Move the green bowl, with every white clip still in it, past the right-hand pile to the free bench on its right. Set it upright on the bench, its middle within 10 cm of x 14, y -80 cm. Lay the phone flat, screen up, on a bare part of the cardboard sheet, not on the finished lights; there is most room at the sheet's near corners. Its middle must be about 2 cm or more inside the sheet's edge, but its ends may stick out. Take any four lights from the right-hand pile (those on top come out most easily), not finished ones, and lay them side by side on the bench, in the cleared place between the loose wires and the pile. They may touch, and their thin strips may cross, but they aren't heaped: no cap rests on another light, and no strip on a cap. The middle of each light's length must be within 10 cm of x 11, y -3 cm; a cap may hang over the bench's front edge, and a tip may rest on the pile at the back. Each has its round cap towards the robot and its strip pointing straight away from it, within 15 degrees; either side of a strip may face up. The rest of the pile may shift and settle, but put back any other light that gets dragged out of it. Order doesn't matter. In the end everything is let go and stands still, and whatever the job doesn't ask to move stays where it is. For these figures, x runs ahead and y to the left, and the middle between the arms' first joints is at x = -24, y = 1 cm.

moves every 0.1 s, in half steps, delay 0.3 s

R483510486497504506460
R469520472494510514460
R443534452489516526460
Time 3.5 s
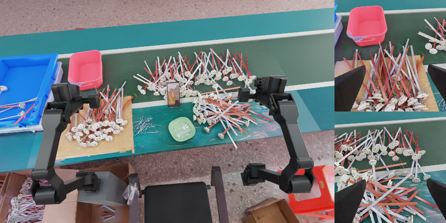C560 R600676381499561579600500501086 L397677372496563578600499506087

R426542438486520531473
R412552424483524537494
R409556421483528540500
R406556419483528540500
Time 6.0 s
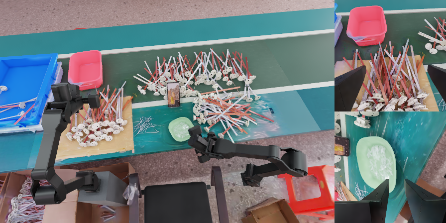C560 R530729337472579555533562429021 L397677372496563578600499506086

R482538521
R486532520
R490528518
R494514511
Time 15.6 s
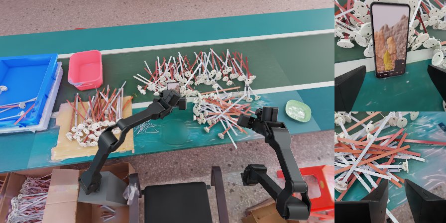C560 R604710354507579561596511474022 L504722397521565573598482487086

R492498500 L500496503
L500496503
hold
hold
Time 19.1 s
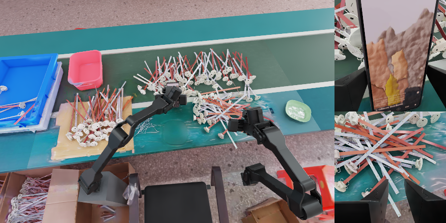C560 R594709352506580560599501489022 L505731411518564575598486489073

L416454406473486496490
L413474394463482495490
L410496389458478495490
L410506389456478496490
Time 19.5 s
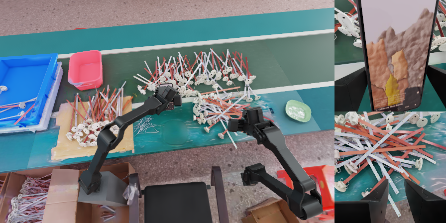C560 R594709352506580560599501489022 L494720398514571569599484496073

L410508389456478496490
L412510387456478496490
L413514386458478495490
L413522389456476496490
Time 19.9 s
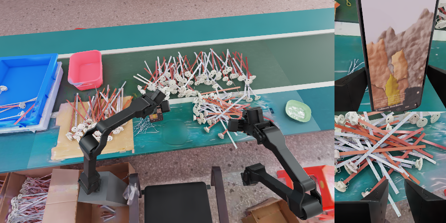C560 R594709352506580560599501489022 L476718376507588548597483516073

L414534390462480496490
L417542393467484496490
L429550407475486497490
L439552420479488499490
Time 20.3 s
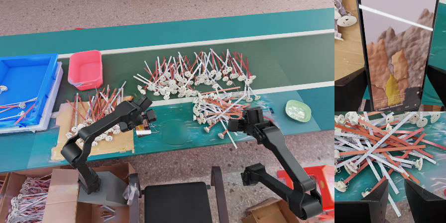C560 R594709352506580560599501489022 L458721354504598521593488535073

L457540447487492499490
L473528465491496497490
L489514483
L497506494
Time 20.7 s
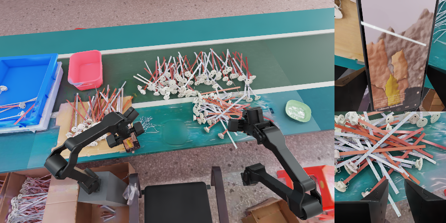C560 R594709352506580560599501489022 L444730336504600505589494545073

hold
hold
hold
L490524499
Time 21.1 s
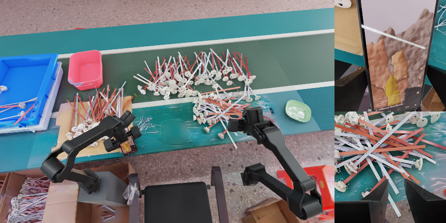C560 R594709352506580560599501489022 L441732333505600502588494547073

L479548499
L483558497
L494552500
L500540500
L500530500
L499516499
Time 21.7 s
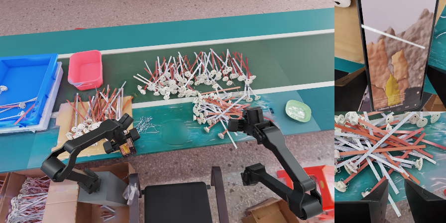C560 R594709352506580560599501489022 L439741333505600502588494547073

L499506499
hold
hold
hold
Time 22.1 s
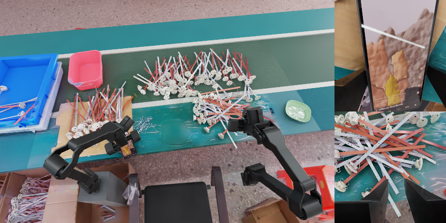C560 R594709352506580560599501489022 L439745333506600503588494546073

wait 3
R486504509496510504500 L500500497499500501514
R473510519490522510500 L500500497499500501514
R455516534485540516500 L500500500500500500513
R445520544480552520500
R432528551478560523500 L497474497
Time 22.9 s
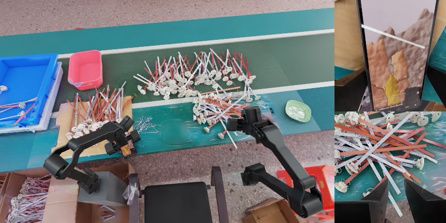C560 R593710353507581558599502486022 L439745333506600503588494546079

R430534554476566524500 L499446499
R432540551479560521500 L490402496509502506500
R438542546482552518500 L479378490514504511500
R458534531487534513500 L466372489528508517500
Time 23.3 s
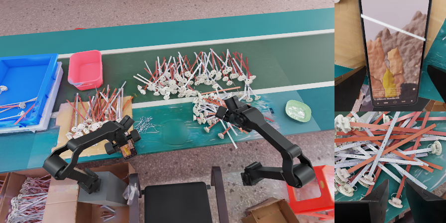C560 R581715362514590542586510450022 L439742333506600502588494547085

R472524520490524510500 L455382486534510522500
R487512510496510504500 L463414492530508518500
R496504504 L475442495518506513500
L487474496509502506500
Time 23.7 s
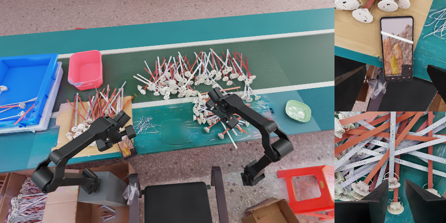C560 R570722370515595527565511424022 L434719331497599516591496542085

L497490497
hold
hold
hold
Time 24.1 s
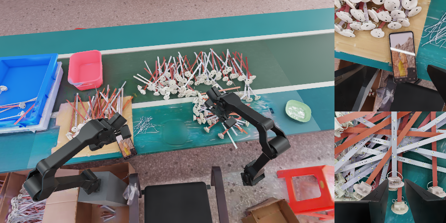C560 R569723371514596525562511422022 L430709330491596527592498538085

hold
R504518507
R509536511
R511544511
R509540511500500497500
R506536511
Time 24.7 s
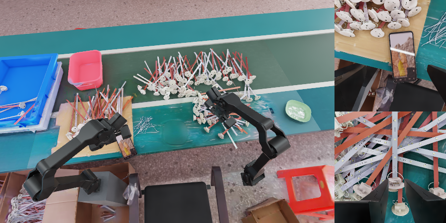C560 R569725371514596525562511423022 L430709330491596527592498539085

R506534508
R504528507
R504526507
R504516504
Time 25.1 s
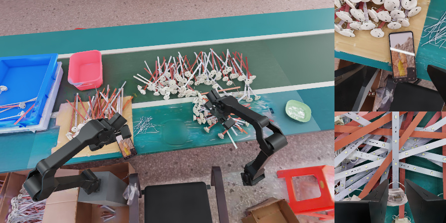C560 R571733374516595526562511423022 L430709330491596527592498539085

R503506500
hold
hold
R500502500500500500478
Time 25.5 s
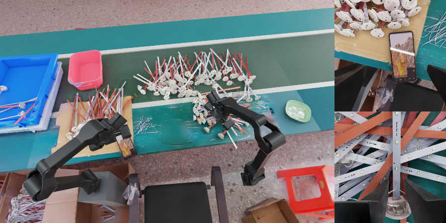C560 R572737375516595526562511423022 L430709330491596527592498539085

R500502500500500500478
R501502499500500500491
R501500499500500500493
R500500500500500500493
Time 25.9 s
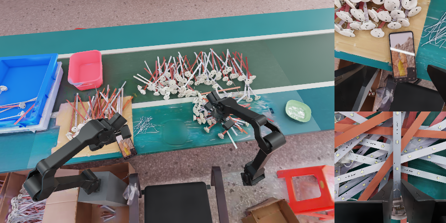C560 R572737375515595526562511423009 L430709330491596527592498539085

R500500500500500500493
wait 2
R500476500503500500493
R500454500506502503493
R500426500504502501493
R500414500
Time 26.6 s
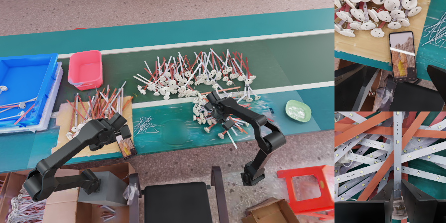C560 R572737375515595526562511423008 L430709330491596527592498539085

R500424500497500500493
R500440500
R500468500
R500490500
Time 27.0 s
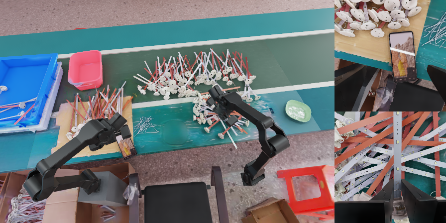C560 R572723374516595527562512422008 L430709330491596527592498539085

hold
hold
hold
hold
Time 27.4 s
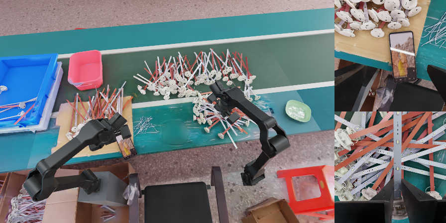C560 R572718374516595526562511422008 L430709330491596527592498539085

R477498494501490499493
R455496489504482499493
R418492478508470500493
R398490472511462503493
R380490465513456501493
R371492463511454500493
R368494460508452500493
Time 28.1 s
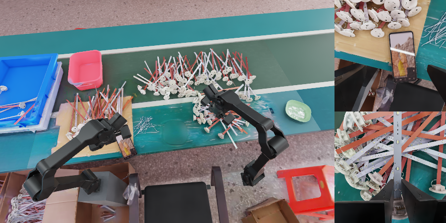C560 R561717371511594531573514433008 L430709330491596527592498539085

R368498460506452500493
R371506460504452499493
R370514458504452499493
R374532457496458496493
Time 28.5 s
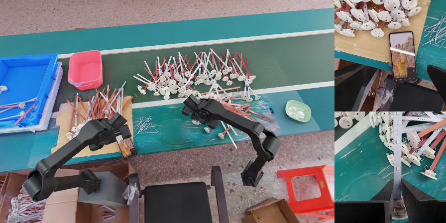C560 R535716364499592539590517461008 L430709330491596527592498539085

R377544457490466493493
R389560461484470490493
R397570462483470492493
R435576478477482494493
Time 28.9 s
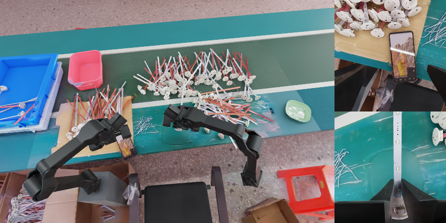C560 R510721355489592537598515490008 L430709330491596527592498539085

R465576487473494499493
R490558499480500500493
R494536500490500501493
R496524499
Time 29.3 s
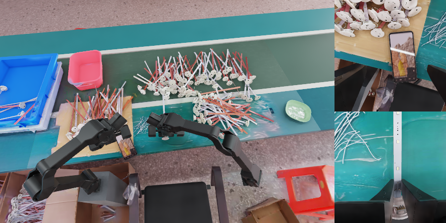C560 R493735349489597522599510505008 L430709330491596527592498539085

R497522500
R499514499
R499504501
hold
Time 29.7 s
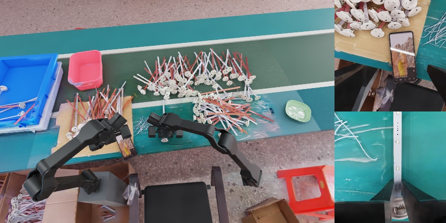C560 R492743349489598515599511503008 L430709330491596527592498539085

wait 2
R499500499500498500514
R500500500500500500514
R500500500500500500514
hold
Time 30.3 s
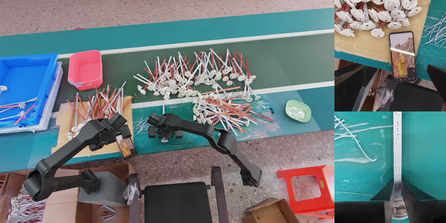C560 R492744349489598515599511503008 L430709330491596527592498539085

hold
hold
hold
hold
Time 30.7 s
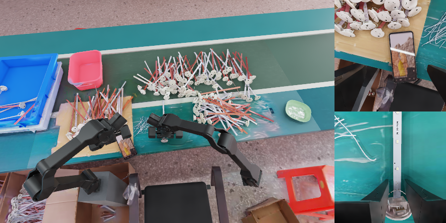C560 R492744349489598515599511504022 L430709330491596527592498539085

R503476497
R508454494
R533422501500516500500
R554408511499530501500
R584412532499552501500
R604426546497566503500
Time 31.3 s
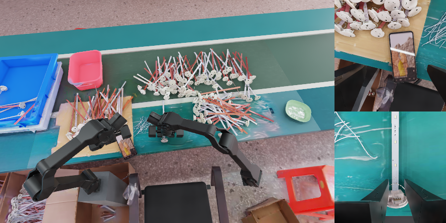C560 R493738348489598515599511502022 L430709330491596527592498539085

R616446553496576501500
R622456556496580501500
R625476556496582501500
R628490559497584503500
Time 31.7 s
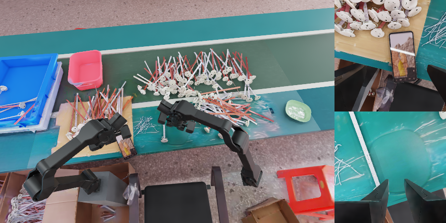C560 R510721355494598517593512465022 L430709330491596527592498539085

R628504559497584503500
R628508559497584503500
R613516553497574503500
R598520546497566503500
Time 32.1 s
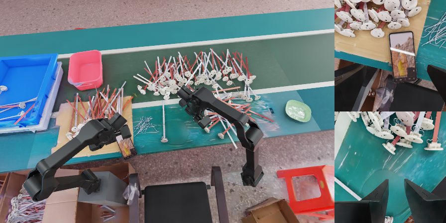C560 R535717367503599516559511420022 L430709330491596527592498539085

R568518531499546501500
R547512521499530501500
R520508508499512501500
R507504501
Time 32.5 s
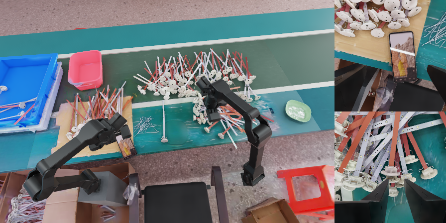C560 R557719377508599512513511401022 L430709330491596527592498539085

hold
hold
hold
hold
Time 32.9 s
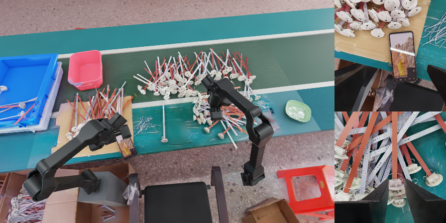C560 R561721379509599510504510401022 L430709330491596527592498539085

R501518501
R501536504
R503546506
R504544504
R506540503
R504536504
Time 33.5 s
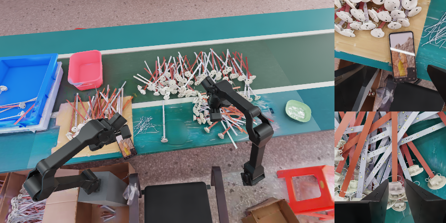C560 R561725380508599511503510401022 L430709330491596527592498539085

R503532503
R503526503
R501516501
R501506501
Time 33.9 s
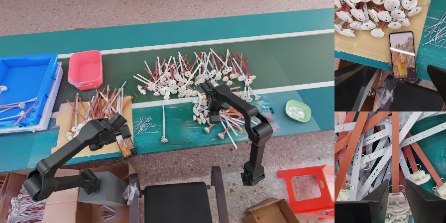C560 R562732380508599511503510401022 L430709330491596527592498539085

hold
hold
R500502500500502497479
R500502500500502497479
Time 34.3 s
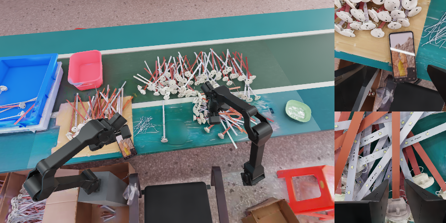C560 R562735380508599511503510401022 L430709330491596527592498539085

R501504499499500499492
R499502499500498500493
R501502499500500500493
R501502499500500500493
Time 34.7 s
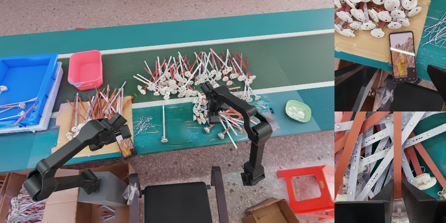C560 R562735381509599512502511401008 L430709330491596527592498539085

hold
hold
R500480497501500496493
R500460497506502494493
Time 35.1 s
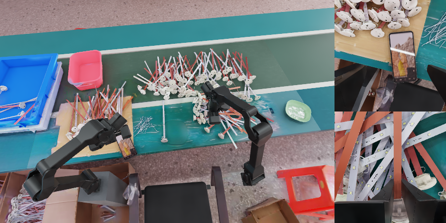C560 R562735381509599512503512401008 L430709330491596527592498539085

R501436499504502490493
R503424500500502483493
R503432500497502483493
R501448499497502486493
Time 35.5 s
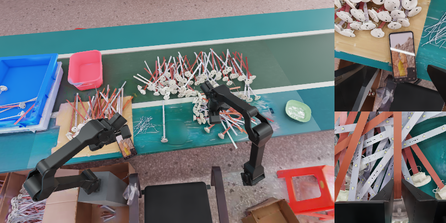C560 R562730380511599513504512401008 L430709330491596527592498539085

R500474500500500494493
R500490500
hold
hold
